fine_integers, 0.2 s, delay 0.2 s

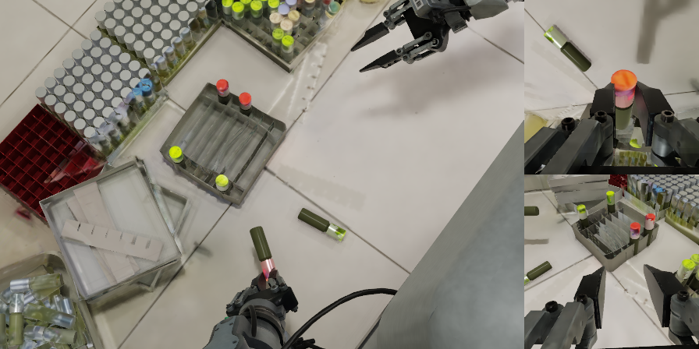R 283 -236 170, 46 72 -52, 85 -53 0, 34. L 202 84 95, 24 -48 -84, 51 80 -31, 15. Camera 131 192 1108, 16 -21 -96, -79 -62 0
28262,-23578,16974,-20922,-11536,-11786,3366,20220,8440,9527,6555,26233,-6035,1541

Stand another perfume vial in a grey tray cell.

28264,-23578,16975,-20926,-11534,-11781,3426,22056,6299,11590,2274,27064,-7217,0
